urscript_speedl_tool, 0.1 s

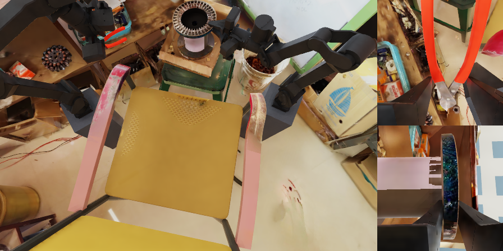R 85 675 540, -87 8 48, -7 -100 4, 11. L -274 625 443, 15 97 18, 16 15 -98, 36. Camera 903, 0 97 25, 100 0 0

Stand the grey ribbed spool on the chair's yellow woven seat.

speedl(in_tool([-0.012, 0.150, -0.006, -0.07, -0.01, -0.02]), a=5) # right
rq_move(255) # right
speedl(in_tool([0.000, 0.000, 0.000, 0.00, 0.00, 0.00]), a=5) # left
rq_move(255) # left
